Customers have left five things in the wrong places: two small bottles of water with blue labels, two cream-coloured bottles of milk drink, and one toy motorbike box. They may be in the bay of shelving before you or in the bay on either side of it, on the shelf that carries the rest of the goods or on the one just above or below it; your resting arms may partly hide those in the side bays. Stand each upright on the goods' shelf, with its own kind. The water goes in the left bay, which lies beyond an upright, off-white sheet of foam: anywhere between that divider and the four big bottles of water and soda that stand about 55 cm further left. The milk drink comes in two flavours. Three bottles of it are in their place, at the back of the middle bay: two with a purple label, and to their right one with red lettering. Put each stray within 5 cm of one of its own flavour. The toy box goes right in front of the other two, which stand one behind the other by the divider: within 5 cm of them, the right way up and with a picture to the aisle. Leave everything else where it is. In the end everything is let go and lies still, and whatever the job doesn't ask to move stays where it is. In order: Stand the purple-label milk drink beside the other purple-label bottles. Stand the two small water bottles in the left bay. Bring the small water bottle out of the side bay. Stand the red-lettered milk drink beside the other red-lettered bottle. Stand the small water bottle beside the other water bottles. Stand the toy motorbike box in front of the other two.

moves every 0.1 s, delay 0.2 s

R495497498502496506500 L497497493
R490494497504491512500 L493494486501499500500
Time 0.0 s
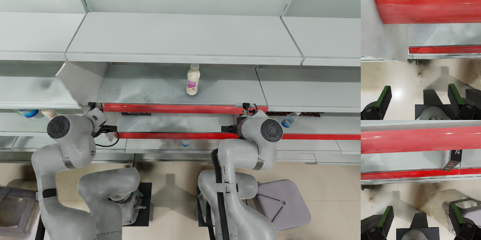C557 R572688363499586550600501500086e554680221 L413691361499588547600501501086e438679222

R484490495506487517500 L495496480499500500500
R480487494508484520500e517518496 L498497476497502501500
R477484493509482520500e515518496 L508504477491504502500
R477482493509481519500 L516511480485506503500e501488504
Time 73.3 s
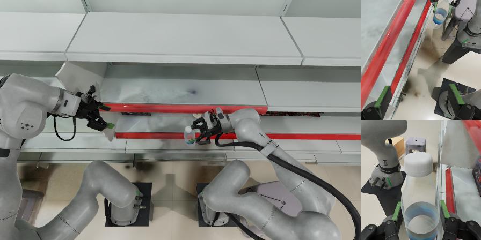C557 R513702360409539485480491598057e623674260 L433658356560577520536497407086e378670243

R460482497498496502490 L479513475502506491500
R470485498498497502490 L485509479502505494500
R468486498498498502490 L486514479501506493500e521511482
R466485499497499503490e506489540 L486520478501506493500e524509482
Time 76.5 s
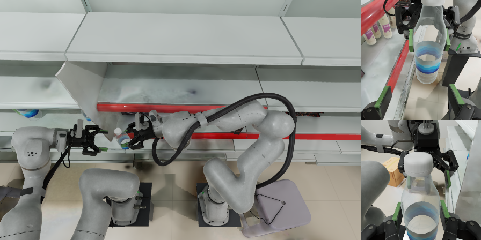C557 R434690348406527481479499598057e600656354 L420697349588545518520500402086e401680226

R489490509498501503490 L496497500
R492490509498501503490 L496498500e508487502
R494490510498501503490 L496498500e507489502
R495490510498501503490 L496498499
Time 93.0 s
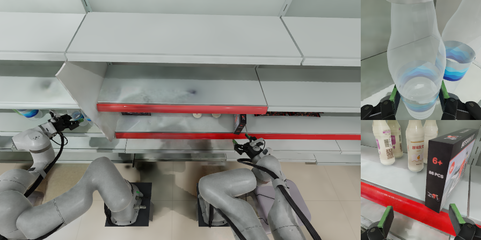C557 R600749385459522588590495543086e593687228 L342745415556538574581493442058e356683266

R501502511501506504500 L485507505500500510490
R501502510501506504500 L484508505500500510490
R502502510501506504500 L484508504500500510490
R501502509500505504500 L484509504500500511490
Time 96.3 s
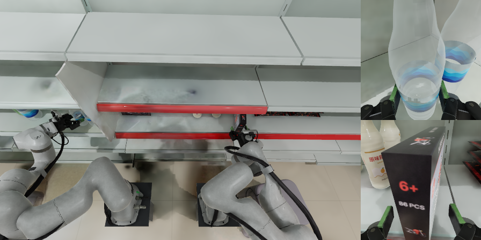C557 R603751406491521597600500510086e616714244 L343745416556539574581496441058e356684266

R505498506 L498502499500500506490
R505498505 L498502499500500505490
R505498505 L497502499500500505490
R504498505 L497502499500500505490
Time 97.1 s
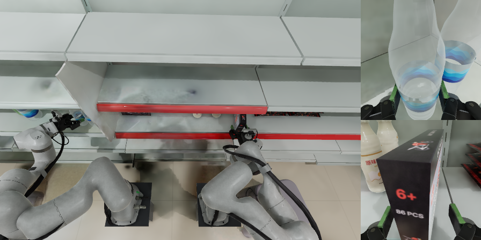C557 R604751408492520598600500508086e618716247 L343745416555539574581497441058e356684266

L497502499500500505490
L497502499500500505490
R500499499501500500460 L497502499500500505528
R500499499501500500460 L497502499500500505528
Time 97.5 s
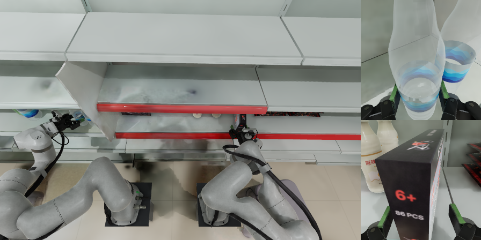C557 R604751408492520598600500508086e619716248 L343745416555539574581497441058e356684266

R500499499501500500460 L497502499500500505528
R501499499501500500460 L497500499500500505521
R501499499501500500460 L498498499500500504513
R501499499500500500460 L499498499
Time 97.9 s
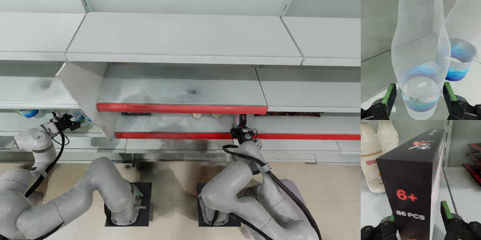C557 R604751408492519598600500508058e618716248 L343746416555540574581498441077e356684266

R500499499500500500460 L499497499
R500499499500500500465 L500497498
R499499499500500500467 L500497498
R499499499500500500467 L500498498
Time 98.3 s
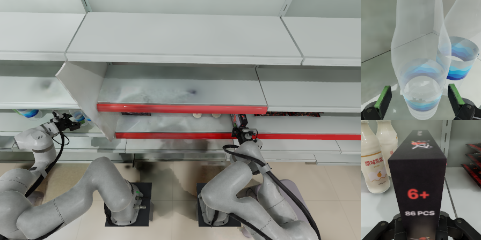C557 R604751408492519598600500508033e618717247 L342746416554540574581501441086e356683266

R499499499500499500467
hold
hold
hold
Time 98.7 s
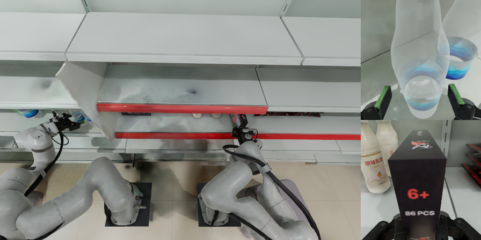C557 R604751408492519598600500508033e618717247 L342746416553542574581502441086e356682266

hold
R500496502500498500490
R501493503500497500490
R503493503500497499490
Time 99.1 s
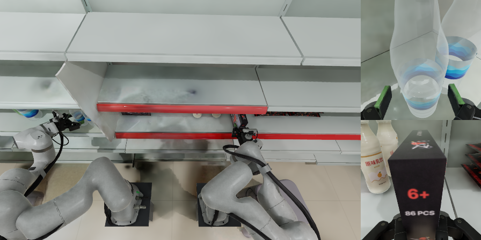C557 R604750408492518598600501508033e618716247 L342746416553542574581501441086e356682266

R504492503499496499490
R504493503499495499490
R504492503498495500490
R504492503498495500490
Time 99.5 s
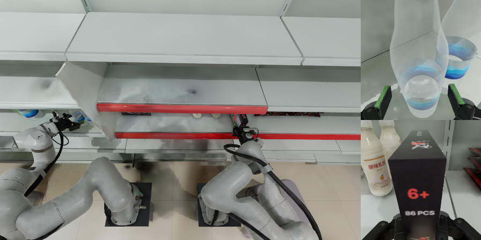C557 R604748409488517598599499512033e618714247 L342746416553542574581501441086e356682266

R503494502498496501490
R502497501498497501490
R502499501
R502499501
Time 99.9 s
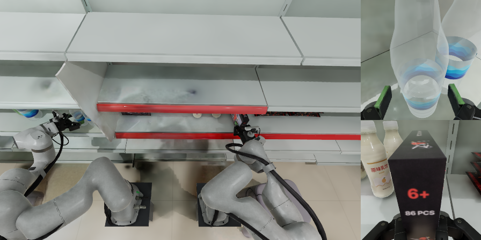C557 R604746410484517597599499516033e618711246 L342746416553542574581501441086e356682266

R503499501
R503498501
R503499501
hold
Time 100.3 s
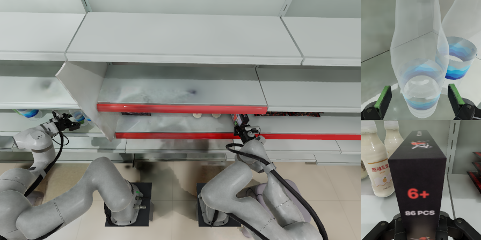C557 R604746410483518597599499517033e618710246 L342746416553542574581501441086e356682266

hold
hold
hold
R499500501
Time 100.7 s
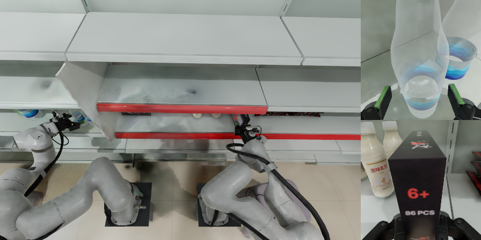C557 R605746410483519597599500517033e619708246 L342746416553542574581501441086e356682266

R499500502
R499500502
hold
hold
hold
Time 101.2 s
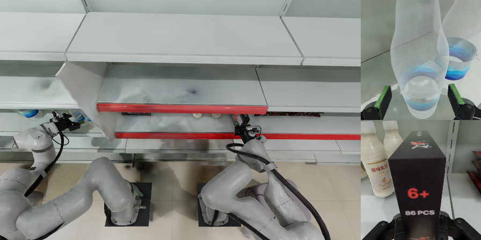C557 R605746410483519597598500517033e619708246 L342746416553541574581501441086e356682266

hold
hold
R502497491501498500490 L495499494
R504494482502496499490 L491497487
R506491469502493499490 L485495477
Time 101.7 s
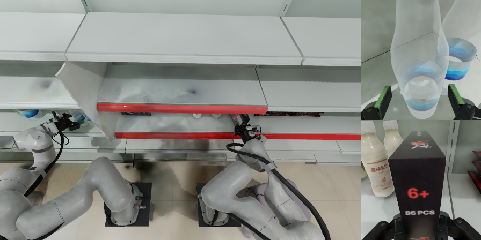C557 R605746410482519597598500518033e618708246 L342745416553541574581501441086e356682265

R508490458502491498490 L480493469
R505493450501489497490 L479494466
R500496446500488497490 L481495466
R491500448498487497490 L485496469500501501500
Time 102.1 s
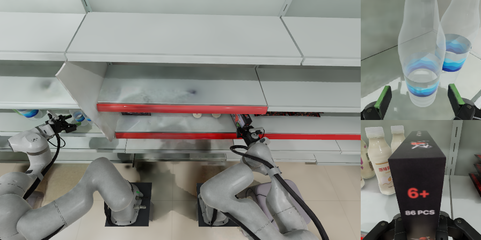C557 R606743404475516596597500525033e611703238 L338744410553541574581500442086e358682262

R484503452497486496490 L487497472500501500500
R474505461497485496490 L490499475
R467506468497484497490 L492499476500500500500
R458504479498482498490 L493500478
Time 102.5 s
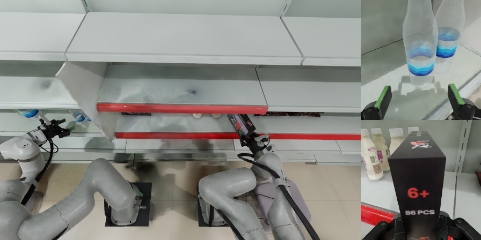C557 R606742390463516591593500537033e595694228 L332743401553540575582500443086e361682257

R451502486499481498490 L495500479
R461501492500486498490e502496502 L497500485
R460501498500486498490e510501505 L498500487
R457499503501486499490 L499500489499500501500
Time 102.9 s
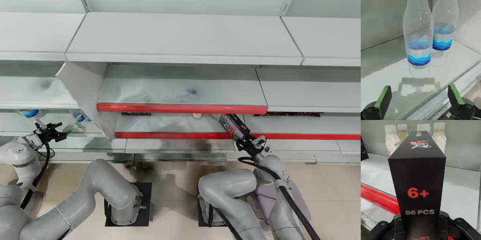C557 R595743385448519583585501553033e592688227 L330742395552540576583499444086e363682254

R453498506501485501490 L499500489
R450498509501485501490 L499500488e505500494
R450498510501485501490 L500501487e506500493
R450498511501485500490 L500502487499501500500
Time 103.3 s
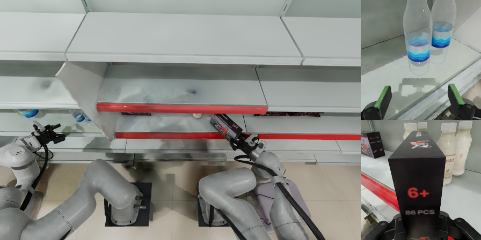C557 R583742386437519575576500564033e597687230 L328742393551540576583499444086e365682252

R451497512501486500490 L501503489
R451497513501487500490 L501503491
R453496515501489499490 L501503492
R453495515501490499490 L501503494
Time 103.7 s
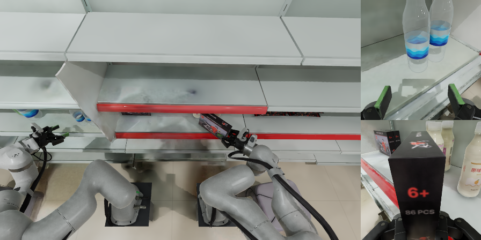C557 R567743389425520563564501576033e609687238 L328742390551539576583499445086e366682251

R453494515501490499490 L501503495
R453493514501491499490 L501503496
R452493513501491499490e531516542 L502503496
R452493513501492499490e529516544 L501503497
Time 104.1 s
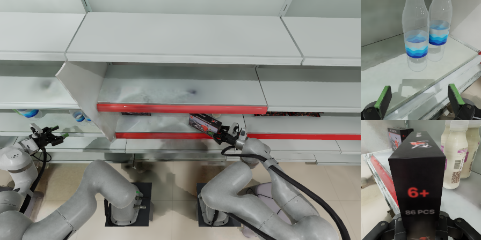C557 R553743393418522552554501584033e620688250 L327742389552539576583498445086e366682250

R452492512502493500490 L500502498
R452492512502493500490
R452492512502494500490
R453493512502494500490
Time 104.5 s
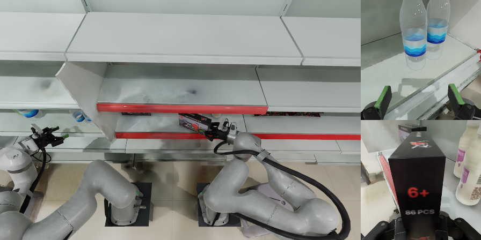C557 R539742396413525543545501590033e630689264 L328743388552540575583499444086e366682250

R453494512501494501490
R453495512501495501490
R454495513501495501490
R454496513501496502490
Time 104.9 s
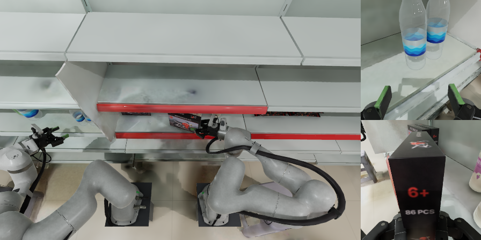C557 R524741398410526536537500593033e636690281 L328743388552540575583499444086e366682250

R454496513501496502490
R454497513501497503490
R453497513501498503490
R453498513501498504490
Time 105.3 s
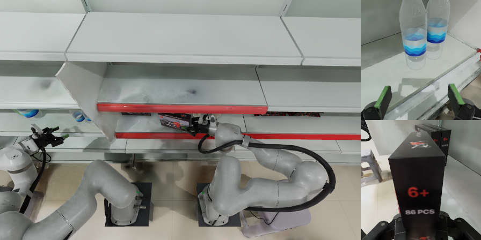C557 R509741401408527529531500595033e639691301 L328743388552540575583499444086e366682250

R453499512500498504490
R453501513500499505490
R453503513500500505490
R454504513499500505490
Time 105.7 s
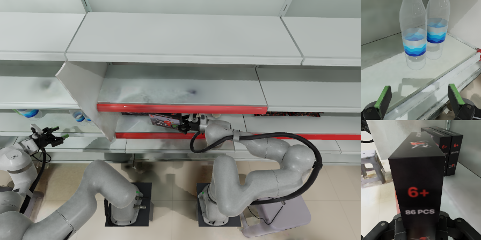C557 R495740404407526525526500597033e636693321 L328743388552540575583499444086e366682250

R453505512499500506490
R453505513499500506490
R457506512499500505490
R457507512499500505490
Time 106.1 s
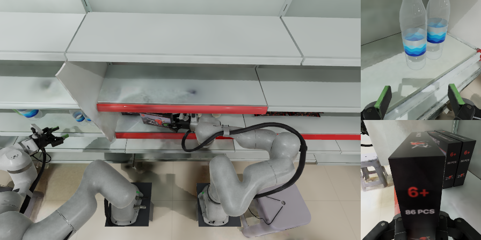C557 R480741406405524522523501597033e630697338 L328743388552540575583499444086e366682250

R456507513500500505490
R464507512500501504490
R463508512500500504490
R461510512500500503490
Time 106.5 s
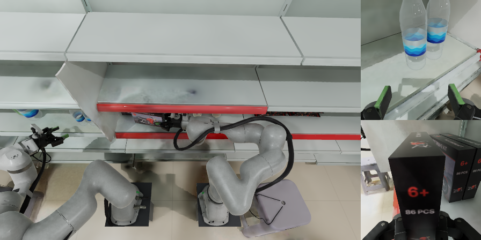C557 R467742409404521520520501598033e621702351 L328743388552540575583499444086e366682250

R461511512500499503490
R460511513
R472509511500500502490
R476507512501500501490
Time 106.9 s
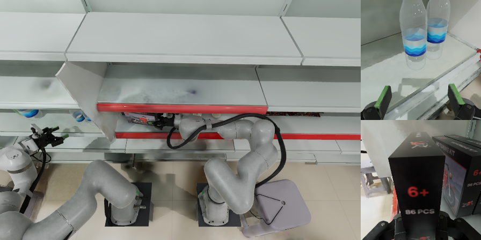C557 R455743411403519517517502598033e613706361 L328743388552540575583499444086e366682250

R480504513502499500490
R486502512
R487505510
R489509508501499499490
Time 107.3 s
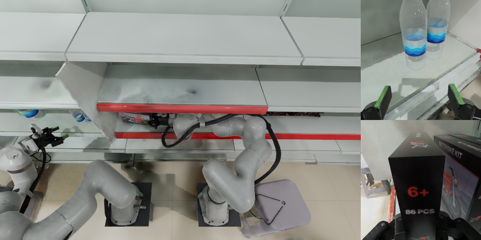C557 R446745414403519515516501599033e605708367 L328743388552540575583499444086e366682250

R491511506
R495512504
R498514503
R501515501
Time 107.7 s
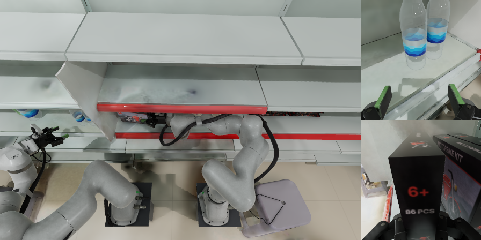C557 R443746416403520515515501599033e602708369 L328743388552540575583499444086e366682250

R502517501
R502517500
R502515500
R502514499
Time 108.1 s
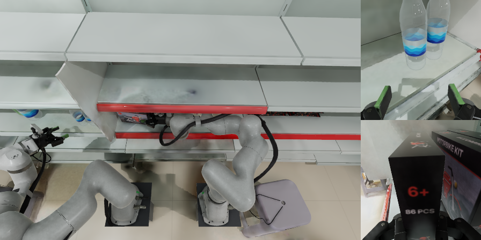C557 R443748416403520515515502599033e601709369 L328743388552540575583499444086e366682250

R502513499
R503513499
R503513499
R503513499
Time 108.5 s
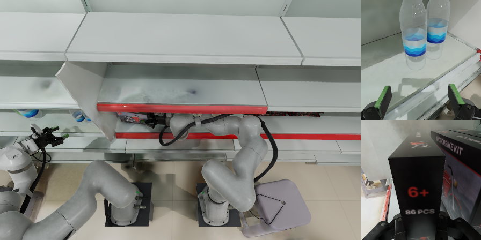C557 R443748416403520515516503599033e601711369 L328743388552540575583499444086e366682250

R503512499
R503510499
R503507499
R502506499
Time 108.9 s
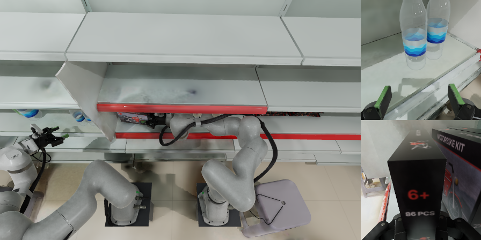C557 R443750416403519515515500599033e601712369 L328742388552540575583499444086e366682250

R502506500
R502506500
R502506500
R502506500500500499527
R503506500500500499527
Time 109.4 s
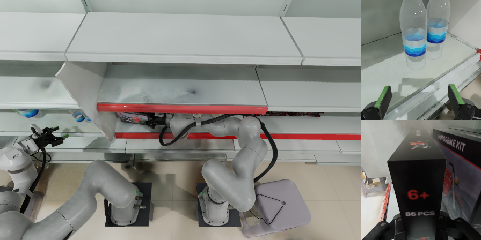C557 R443750416403519514515500599033e601713369 L328742388552540575583499444086e366682250

R503506500500500499527
R502502500500500500519
R500495500500500501510
R500492501
